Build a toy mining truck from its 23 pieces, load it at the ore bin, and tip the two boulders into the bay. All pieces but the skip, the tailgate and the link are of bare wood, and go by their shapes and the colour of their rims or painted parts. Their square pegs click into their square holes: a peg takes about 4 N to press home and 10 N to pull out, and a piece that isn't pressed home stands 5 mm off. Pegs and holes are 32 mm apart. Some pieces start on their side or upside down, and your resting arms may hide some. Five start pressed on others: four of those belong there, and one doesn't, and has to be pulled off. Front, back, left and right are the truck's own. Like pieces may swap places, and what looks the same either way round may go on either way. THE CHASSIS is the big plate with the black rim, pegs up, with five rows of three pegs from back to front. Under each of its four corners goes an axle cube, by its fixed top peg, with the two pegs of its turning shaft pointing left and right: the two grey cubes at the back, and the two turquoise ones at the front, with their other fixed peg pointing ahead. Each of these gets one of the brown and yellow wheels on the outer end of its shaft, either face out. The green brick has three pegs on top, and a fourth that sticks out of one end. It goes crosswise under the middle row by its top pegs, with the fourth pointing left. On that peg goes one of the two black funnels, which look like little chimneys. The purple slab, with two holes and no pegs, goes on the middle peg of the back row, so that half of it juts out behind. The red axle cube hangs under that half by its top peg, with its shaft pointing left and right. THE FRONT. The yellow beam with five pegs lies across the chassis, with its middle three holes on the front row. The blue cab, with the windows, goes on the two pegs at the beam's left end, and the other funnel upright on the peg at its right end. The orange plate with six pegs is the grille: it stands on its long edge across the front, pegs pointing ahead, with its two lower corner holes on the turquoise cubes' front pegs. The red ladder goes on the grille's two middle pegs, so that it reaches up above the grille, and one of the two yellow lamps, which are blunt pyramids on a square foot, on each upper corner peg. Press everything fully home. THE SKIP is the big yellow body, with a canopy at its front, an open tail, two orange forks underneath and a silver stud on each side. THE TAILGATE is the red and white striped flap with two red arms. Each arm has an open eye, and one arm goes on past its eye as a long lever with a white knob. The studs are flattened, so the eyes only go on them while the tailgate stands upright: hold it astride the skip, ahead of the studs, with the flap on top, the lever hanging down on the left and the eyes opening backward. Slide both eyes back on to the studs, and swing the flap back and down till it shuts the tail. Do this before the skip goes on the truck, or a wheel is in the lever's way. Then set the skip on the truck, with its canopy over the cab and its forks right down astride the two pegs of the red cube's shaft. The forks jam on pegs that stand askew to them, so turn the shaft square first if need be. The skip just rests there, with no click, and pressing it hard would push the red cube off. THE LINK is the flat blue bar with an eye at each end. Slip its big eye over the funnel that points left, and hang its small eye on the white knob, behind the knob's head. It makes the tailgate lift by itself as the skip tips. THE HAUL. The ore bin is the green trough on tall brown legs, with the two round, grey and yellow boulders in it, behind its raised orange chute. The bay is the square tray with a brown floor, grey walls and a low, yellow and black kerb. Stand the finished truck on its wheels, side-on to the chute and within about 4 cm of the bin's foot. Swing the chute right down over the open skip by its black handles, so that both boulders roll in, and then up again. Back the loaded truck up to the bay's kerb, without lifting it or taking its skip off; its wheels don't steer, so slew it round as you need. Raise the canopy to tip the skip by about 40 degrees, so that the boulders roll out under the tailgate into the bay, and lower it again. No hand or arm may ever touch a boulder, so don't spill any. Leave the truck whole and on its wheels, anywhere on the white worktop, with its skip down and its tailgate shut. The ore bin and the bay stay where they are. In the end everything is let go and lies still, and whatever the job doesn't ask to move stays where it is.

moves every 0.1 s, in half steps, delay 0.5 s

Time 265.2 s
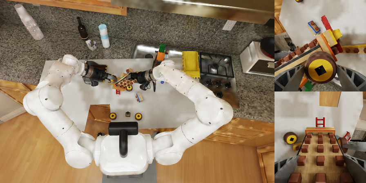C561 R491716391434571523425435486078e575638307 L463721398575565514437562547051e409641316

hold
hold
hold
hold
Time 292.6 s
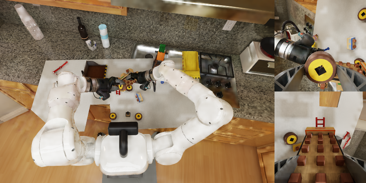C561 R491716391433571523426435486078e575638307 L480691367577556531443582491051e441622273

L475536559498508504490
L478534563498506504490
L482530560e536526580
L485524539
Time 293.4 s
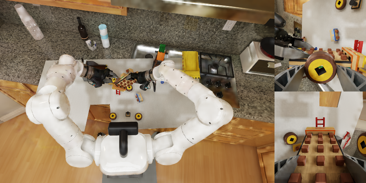C561 R491716391433571523426435486078e575638307 L468707388576564515436577495051e424629305

L491514522
L491512518
L497510514
L496510513
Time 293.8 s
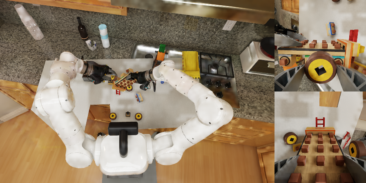C561 R491716391433571523425435486078e575638307 L466710395575564515436577495051e426633313

L496510513
L496508512
L499506506
L499506502
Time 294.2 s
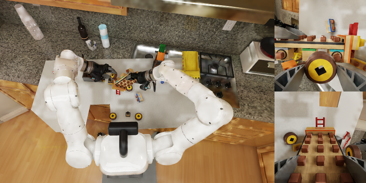C561 R491716391433571523425435486078e575638307 L465712399576564514436577495051e430636319

L500504500
hold
hold
hold
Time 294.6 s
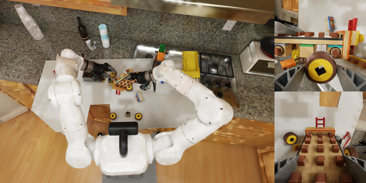C561 R491716391433571523425435486078e575638307 L464713401576564514436577495051e431637322

L498514495
L494524490499500502490
L493528488
L495522488
L495516491498498499490
L496514494
L496514494e487498494
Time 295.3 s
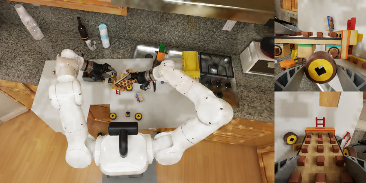C561 R491716391433571523425435486078e575638307 L464714401575564514436576495051e432638322

L497516492e487496494
L499512493500498500490
L499504497
hold
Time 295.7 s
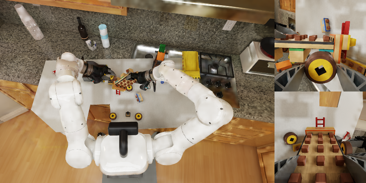C561 R491716391433571523425435486078e575638307 L463718399575565514435576494051e432638322

hold
hold
L500496500
L500496500
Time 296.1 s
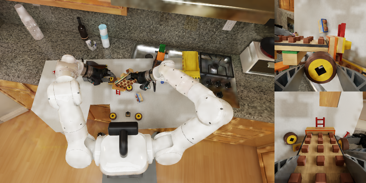C561 R491716391433571523425435486078e575638307 L462721398575565514435576493051e430638322

hold
hold
hold
hold
L500498500501502498490
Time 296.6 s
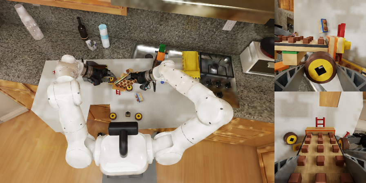C561 R491716391433571523425435486078e575638307 L462721398574565515435576493051e430638322

L502500501
hold
L504502502
L504502502
L504502502
L503502499
L501504498
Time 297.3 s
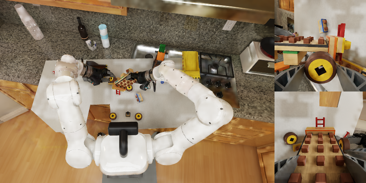C561 R491716391433571523425435486078e575638307 L462721398575565515435576494051e430637322

L503502499
hold
hold
L500504500
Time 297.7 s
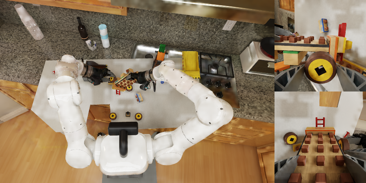C561 R491716391433571523425435486078e575638307 L462721398575565515436576494051e430638322

L501504498
L501504498
L502502496
L503500499
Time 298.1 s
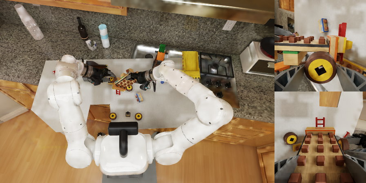C561 R491716391433571523425435486078e575638307 L462721398575565515436576494051e430638322

L505502503
L507504508
L506504505
hold
hold
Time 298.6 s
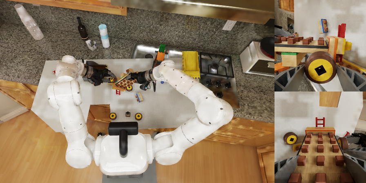C561 R491716391433571523425435486078e575638307 L462722397575565514436576494051e430638322

hold
R498498499 L504504502
R497496501 L506506501
R494492499501498503490 L507508499
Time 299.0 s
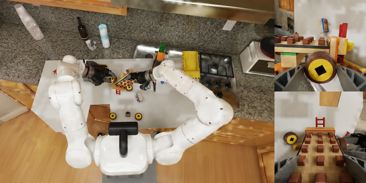C561 R491716391434571523425435486078e575638307 L464722398575564514436576494051e431638323

R488486496500498504490 L507508499498500499490
R484484497499498506490 L507508499
R479480497501498507490 L507510499
R483482498501498507490 L504506497
R482484496501498507490 L504506497
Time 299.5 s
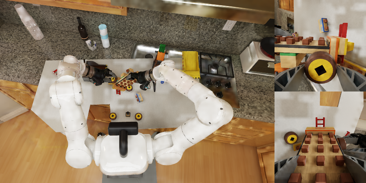C561 R492716392434571524425435486078e575638307 L464723398575565515436576494051e432638323

R487488496500498504490 L501504498
R490492497 L499502497
R492494498499498502490
R495498497 L498500499
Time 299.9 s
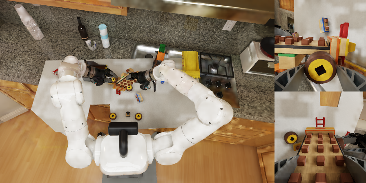C561 R492716392434571524425435486078e575638307 L465723399575564515436577494051e432639323

R498500499500500500490 L495498502
L495498502
L497500501
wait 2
L498500499500500500517
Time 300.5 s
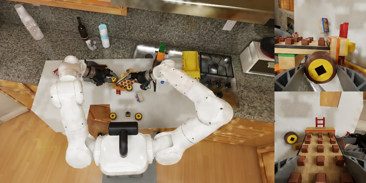C561 R492716392434571523425435485078e575638307 L465723398575564514436576494051e432639323

L498500499500500500517
L498500499500500500514
hold
hold
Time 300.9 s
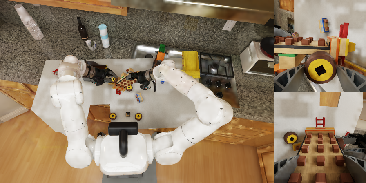C561 R492716392433571523425435485078e575638307 L465723399575564514436576494051e432639323

hold
hold
R524500510506496487490
R548500519514492476490
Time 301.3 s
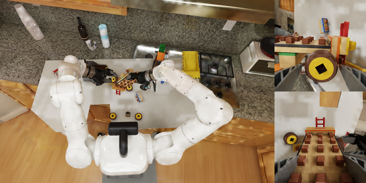C561 R491716391433571523426435485078e575638307 L465723398575564514436576494066e432639323

R564500529518492469490
R568500529516490468490
R573500529513490469490
R572496531514490471490
R539496519509494482490
R539498519507492481490e488492501
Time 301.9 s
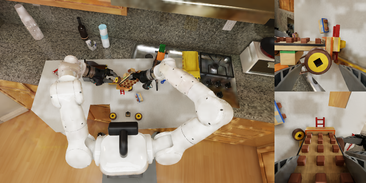C561 R497716393441577525419445479078e575637306 L465723398575564514436576494066e432639323

R558500522509488473490
R549500522507494481490
R546500520506494483490
R558502522506488474490e479490505
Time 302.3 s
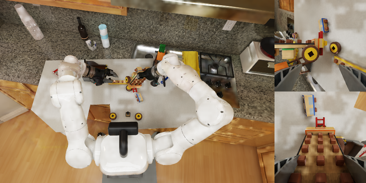C561 R511716399456585529412465468078e575637305 L465723398575564514436576494066e432639323

R548502521505494480490e469482500
R547500519505494480490
R560500523507490472490
R548500521505492480490e473488505
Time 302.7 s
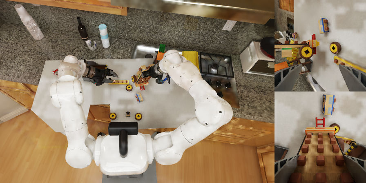C561 R520716402466589530410479461078e573636306 L465723398575564514436576494066e432639323

R534500517503492484490e462482506
R545498518503492479490
R550498520503494479490
R531502513502496487490e464486505
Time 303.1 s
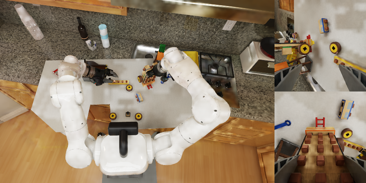C561 R530716406479592532411496454078e570634306 L465723398575564514436576494066e432639323

R526504511502496487490e452482503
R529498510502496487490
R529498510502498487490
R522500509501498489490e464492505
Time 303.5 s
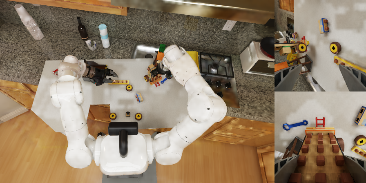C561 R538716409489594533415508449078e565632307 L465723398575564514436576494066e432639323

R521502508501496489490e457490506
R524502510501498489490
R524500510501498489490
R517502506501498494490
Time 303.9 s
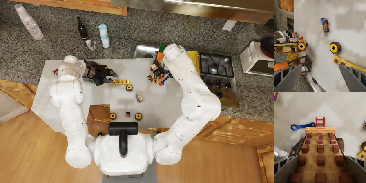C561 R542716411495594534417515446078e558630308 L465723398575564514436576494066e432639323

R512502504e481496502
R508502502e481496502
R506500501
R506500501
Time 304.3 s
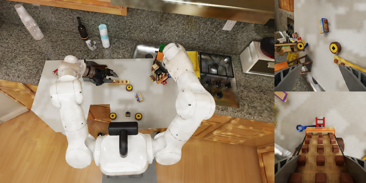C561 R545716412500594534420520444078e553629309 L465723398575564514436576494066e432639323

R506500501
R506500501
hold
hold
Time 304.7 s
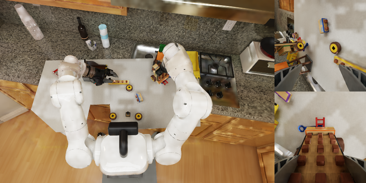C561 R546716412501594534420521443078e551628309 L465723398575564514436576494066e432639323

hold
hold
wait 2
L469474496
L438446490
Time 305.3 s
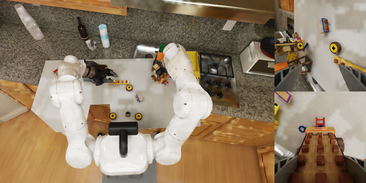C561 R547716412501594534420522444078e551628309 L465723398575564514436576494066e431639323

L456428498
L489430504
L504434502
L496440503
L494468504
L497488501
hold
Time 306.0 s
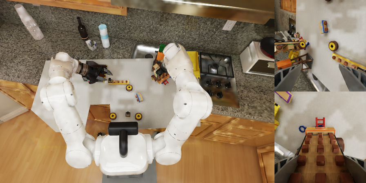C561 R547716412502594534420522444078e551628309 L456716397575565514436576493066e425637320

hold
hold
L502502501500500500500e500500500
L504508502499502502500e501502503
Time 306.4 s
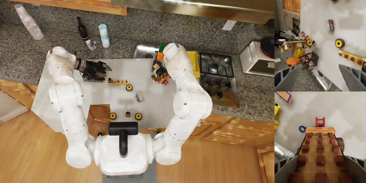C561 R547716412502594534420522444078e551628309 L457704397575564516436577495066e434635319

L505514503500502504500e500502504
L509522504501504507500e500504504
L512526508501506507500e501506507
L513534509502508510500e501508512
L516540512503508513500e501508512
L518542513503508513500e500510513
L521546517503508513500e501512516
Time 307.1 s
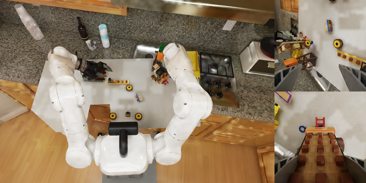C561 R547716412502594534420522444078e551628309 L457706397574565515435575495066e434635319

L522548520504508515500e501514516
L525550521504510515500e501514516
L526550524505510516500e502516519
L527550527505508516500e502516519
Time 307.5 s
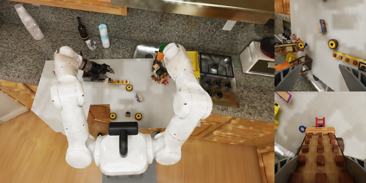C561 R547716412502594534420522444078e551628309 L460714399569572512428569499066e434637321

L529548528505506516500e502516519
L532548529506506514500e502518519
L535546528508506515500e502518519
L534544530508504515500e502518519
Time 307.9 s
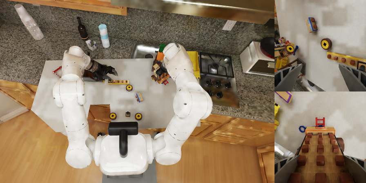C561 R547716412502594534420522444078e551628309 L464724403561579510420560505066e435639324

L537538529506504514500e501520521
L535536528506502514500e501522521
L537532529506500514500e502522519
L537530525505498513500e502522519
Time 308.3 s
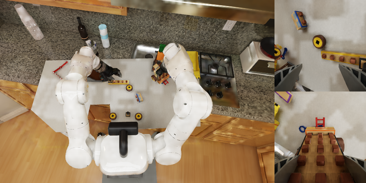C561 R547716412502594534420522444078e551628309 L469735408551586511414550511066e435643328

L536526522504496511500e502522519
L533522519504496511500e500522518
L530520515503496513500e501522516
L530516511502494510500e501522516
